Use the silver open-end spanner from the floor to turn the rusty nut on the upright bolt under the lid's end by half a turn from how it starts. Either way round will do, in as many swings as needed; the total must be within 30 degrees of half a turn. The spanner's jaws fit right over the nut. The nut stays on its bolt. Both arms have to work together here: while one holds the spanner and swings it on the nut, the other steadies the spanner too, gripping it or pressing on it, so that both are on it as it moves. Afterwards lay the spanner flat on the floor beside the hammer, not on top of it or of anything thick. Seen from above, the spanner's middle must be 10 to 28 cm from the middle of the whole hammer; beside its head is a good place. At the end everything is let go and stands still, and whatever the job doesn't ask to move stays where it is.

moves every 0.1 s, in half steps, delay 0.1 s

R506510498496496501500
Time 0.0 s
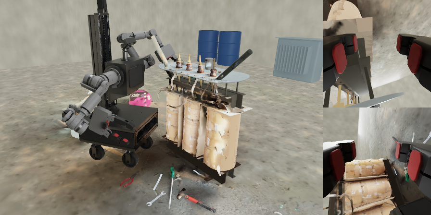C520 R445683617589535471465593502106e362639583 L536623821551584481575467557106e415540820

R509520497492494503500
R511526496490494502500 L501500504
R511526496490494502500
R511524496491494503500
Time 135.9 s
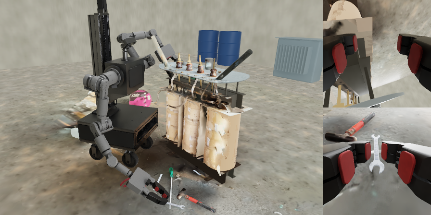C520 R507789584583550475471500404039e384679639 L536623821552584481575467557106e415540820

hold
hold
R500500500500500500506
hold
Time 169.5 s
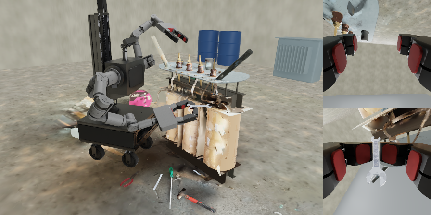C520 R559638627594477524468460586002e404626572 L544546826559545433575501567106e435537867

R500492506494500496499 L499482485494504500500
R500492506494500496499 L501482485494504500500
R498492507494500494499 L500480483493504498500
R499490509492498495499 L500476483493504498500
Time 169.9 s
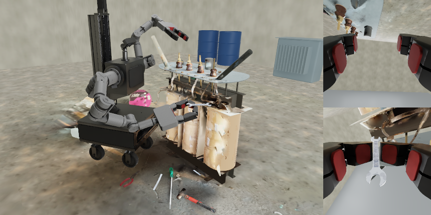C520 R559636629593474525467466588002e405627572 L544542823557542429577503564106e438537869

R499490509492498495499e509496501 L498476484493506498500
R498488507494500494499 L498478484491506499500
R498488507493500492499 L500478483491506499500
R500490506491500493499 L499478481493504498500
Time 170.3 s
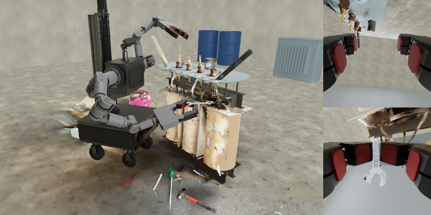C520 R558634630592472527465472590002e406627572 L544537819555537425579506560106e440537870

R500492506494500496499 L499482485496504499500
R498486511491500493499 L500490494
R498480513485500488499
R499478515483500487499
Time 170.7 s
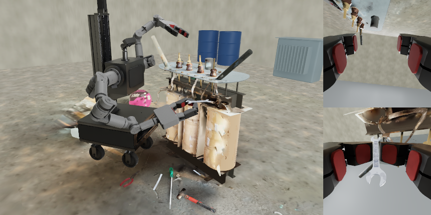C520 R558631632590469529464480591002e407628573 L544533817553534422581507558106e441537871

R498484513486500490499
R503488514491500493499
R509490512496500495499
R509492512496500495499
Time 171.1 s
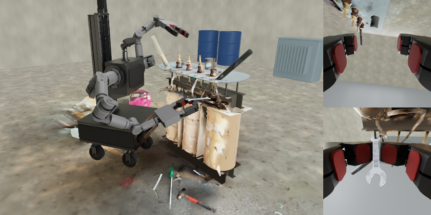C520 R559628635588466532463490592002e409628574 L544533817553534422581507558106e441537871

R509492512494500496499
R509494512
R507494508497500497499
R505494509
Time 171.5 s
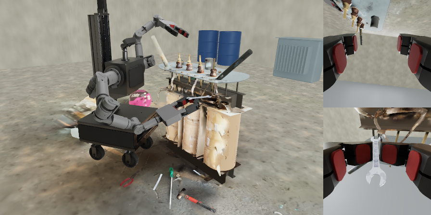C520 R560627637587464533463494593002e411629575 L544533817553534422581507558106e441537871

R505494509497500497499
R505496507
R504496505
R504496505497500499499
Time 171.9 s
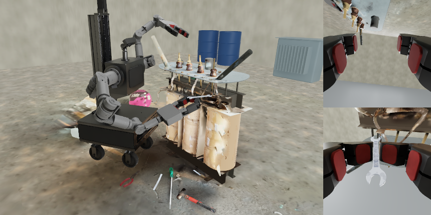C520 R561626638587463533463496593002e413630575 L544533817553534422581507558106e441537871

R504498505
R504498505
hold
R503498501
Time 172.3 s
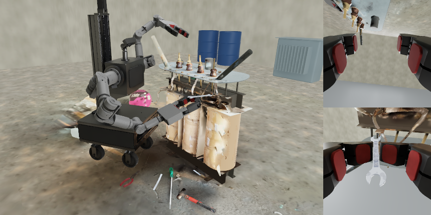C520 R562626639587463534463498593002e413630576 L544533817553534422581507558106e441537871

R503500501
R503500503
R505500502
R505500502
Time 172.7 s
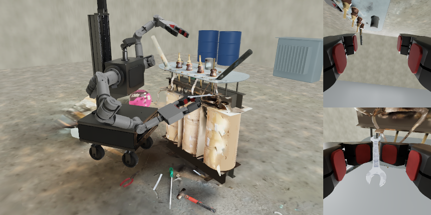C520 R563625640587463534463498593002e414630576 L544533817553534422581507558106e441537871

R503500503
R503500503
hold
R503500501
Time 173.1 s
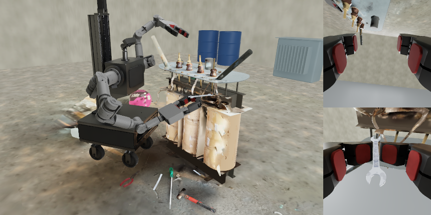C520 R563625640587463534463498593002e415631576 L544533817553534422581507558106e441537871

R503500503
R505500502
hold
hold
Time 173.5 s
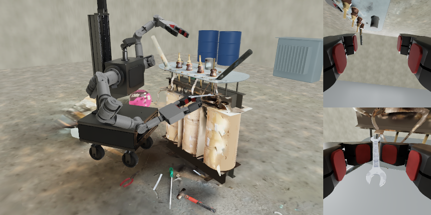C520 R564625641587463534463498593002e415631577 L544533817553534422581507558106e441537871

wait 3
R501500502
R504500505
R504500505
R504500505
R503502503
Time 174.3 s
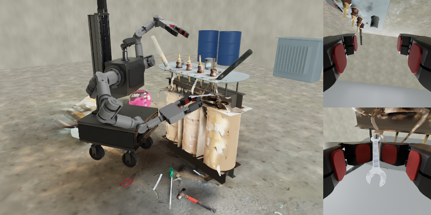C520 R565625641587463534463498593002e416631577 L544533817553534422581507558106e441537871

R502500506
R501500504
R503500503
R504502505
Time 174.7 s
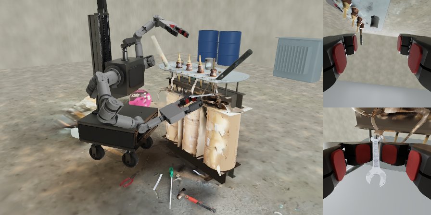C520 R565625642587463534463498593002e416632577 L544533817553534422581507558106e441537871

R503502503
R503500503
R503498503
R503500503
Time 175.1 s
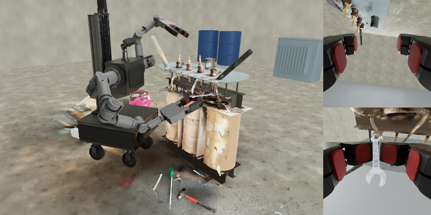C520 R566626643587463534463498593002e417632578 L544533817553534422581507558106e441537871

hold
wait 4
R503500501
R503500503
R504500505
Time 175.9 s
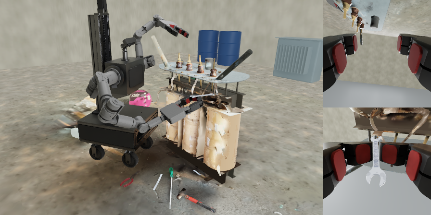C520 R567626643587463534463498593002e417632578 L544533817553534422581507558106e441537871

R503500503
R503500503
hold
R503500501
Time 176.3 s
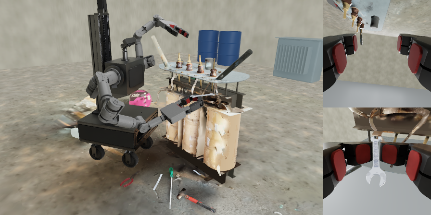C520 R567626644587463534463498593002e418633578 L544533817553534422581507558106e441537871

R503500501
R503500501
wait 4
R503500501
R503500503
R503500503
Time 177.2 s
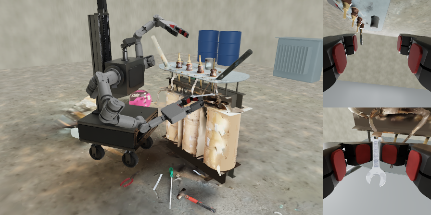C520 R568626644587463534463498593002e419633579 L544533817553534422581507558106e441537871

R505500502
R503500503
R503500503
R503500503
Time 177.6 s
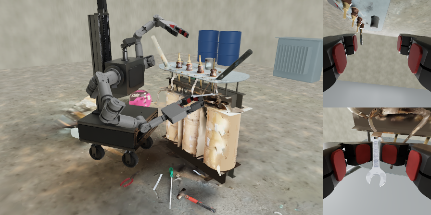C520 R569626645587463534463498593002e419633579 L544533817553534422581507558106e441537871

R503502503
R503500503
R503500503
R505500502
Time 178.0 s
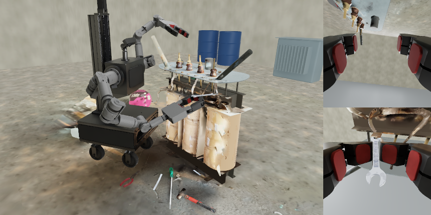C520 R569626645587463534463498593002e420633580 L544533817553534422581507558106e441537871

R503500503
R503500503
hold
hold
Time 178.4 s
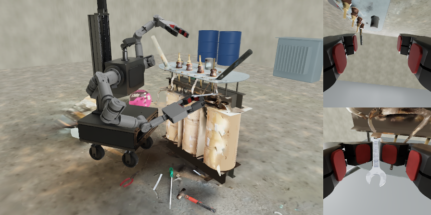C520 R570626646587463534463498593002e420634580 L544533817553534422581507558106e441537871

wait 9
L499500504498500501500e495504504
L497498516494498500500e491512516
L493498532486496503500e486524531
L488496549480496503500e487536545
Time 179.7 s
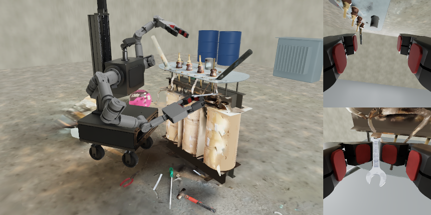C520 R570626646587463534463498593002e420634580 L543534819553532422580510559106e441539874

L488498560474498505500e490550559
L485502565469500507500e492564571
L484510568465502510500e494580577
L484514568464504511500e502594580
